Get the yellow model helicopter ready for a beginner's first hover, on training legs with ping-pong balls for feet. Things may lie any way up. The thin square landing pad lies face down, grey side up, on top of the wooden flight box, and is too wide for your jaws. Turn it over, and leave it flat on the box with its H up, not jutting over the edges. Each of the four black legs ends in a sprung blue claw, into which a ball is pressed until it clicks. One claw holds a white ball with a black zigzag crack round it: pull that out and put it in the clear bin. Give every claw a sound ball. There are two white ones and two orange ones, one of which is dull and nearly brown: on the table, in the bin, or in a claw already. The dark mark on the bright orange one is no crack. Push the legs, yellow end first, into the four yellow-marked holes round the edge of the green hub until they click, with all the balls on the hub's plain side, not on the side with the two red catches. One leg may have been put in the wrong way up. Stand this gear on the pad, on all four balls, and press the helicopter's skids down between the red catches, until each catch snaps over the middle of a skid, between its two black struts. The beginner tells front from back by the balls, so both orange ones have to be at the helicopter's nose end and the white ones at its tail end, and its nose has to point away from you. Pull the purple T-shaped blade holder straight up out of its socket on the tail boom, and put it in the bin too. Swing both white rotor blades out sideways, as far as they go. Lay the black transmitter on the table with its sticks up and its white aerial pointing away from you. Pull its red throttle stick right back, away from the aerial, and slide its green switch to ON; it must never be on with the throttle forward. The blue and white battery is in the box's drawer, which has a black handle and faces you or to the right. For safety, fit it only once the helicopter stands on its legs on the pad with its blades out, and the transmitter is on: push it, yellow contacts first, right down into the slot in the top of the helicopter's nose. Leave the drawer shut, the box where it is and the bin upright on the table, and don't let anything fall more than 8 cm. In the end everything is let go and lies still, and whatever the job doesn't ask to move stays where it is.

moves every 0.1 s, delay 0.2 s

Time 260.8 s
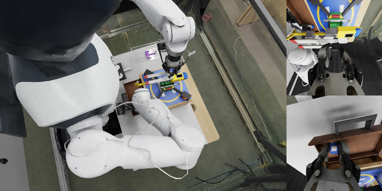C574 R489749302479598506486491598025e536635245 L537686330506597475597500522026e480623406

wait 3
R504482496501498500490
R508463492502496499490
R510461493506491497490
R508468494509486497490e505460489
R508472491509484497490e503458491
R512472490508484496490
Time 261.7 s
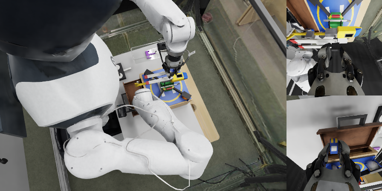C574 R492735300480597512473483595025e537624240 L537686330506597475597500522026e480623406

R513471491508485496490
R514470492509484496490
R516469492509484496490
R518469491508485496490
R520469491508485496490
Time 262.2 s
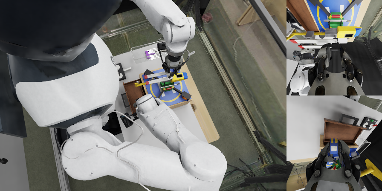C574 R498721296481596522445471578025e535605231 L537686330506597475597500522026e480623406

R521469491508485495490
R522469491509486495490
R521469491509486496490
R522470490508486496490
R523470491509485495490
